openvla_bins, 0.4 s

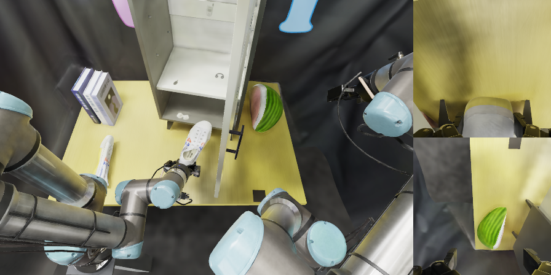R 418 -116 697, -3 7 100, -100 -2 -3, 88. L -83 106 945, 12 -19 97, -98 -17 9, 66. Camera 1053, 1 -54 -84

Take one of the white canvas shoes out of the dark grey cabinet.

128 128 128 128 128 128 255 128 127 128 127 128 128 73
